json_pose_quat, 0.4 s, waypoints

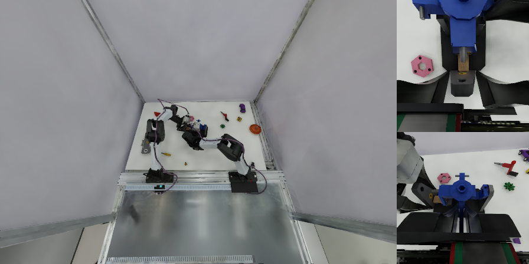R 361 28 88, 94 -16 -29, -16 -99 1, 16. L 423 128 39, -12 -71 -69, -98 18 -2, 69. Camera -146 2 970, 49 1 -87, -1 -100 -2
{"right": {"position": [0.361, 0.028, 0.088], "rotation": [0.051, 0.802, -0.064, 0.592], "gripper": 0.016}, "left": {"position": [0.423, 0.128, 0.039], "rotation": [0.296, 0.587, -0.709, 0.256], "gripper": 0.069}}

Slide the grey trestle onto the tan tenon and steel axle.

{"right": {"position": [0.361, 0.027, 0.088], "gripper": 0.000}, "left": {"position": [0.420, 0.125, 0.037], "rotation": [0.293, 0.591, -0.708, 0.253], "gripper": 0.028}}
